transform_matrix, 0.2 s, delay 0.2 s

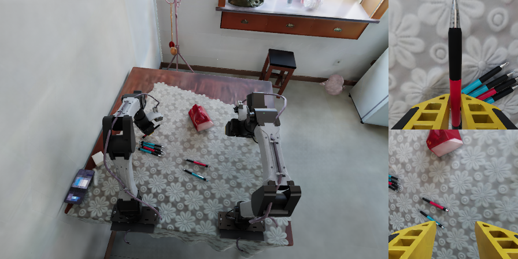R 303 -173 258, 37 26 -89, 14 -96 -22, 41. L 400 236 68, 0 -18 -98, -71 -69 13, 9. Camera -190 -15 968, 57 1 -82, 6 -100 3
right matrix: 0.917 0.141 0.373 0.303 0.043 -0.965 0.260 -0.173 0.397 -0.223 -0.891 0.258; gripper: 0.041
left matrix: 0.703 -0.712 0.002 0.400 -0.699 -0.691 -0.182 0.236 0.131 0.126 -0.983 0.068; gripper: 0.009

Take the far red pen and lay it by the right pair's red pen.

right matrix: 0.942 0.182 0.281 0.313 0.058 -0.915 0.400 -0.122 0.330 -0.361 -0.872 0.224
left matrix: 0.822 -0.569 0.029 0.375 -0.521 -0.772 -0.365 0.202 0.230 0.284 -0.931 0.091; gripper: 0.000
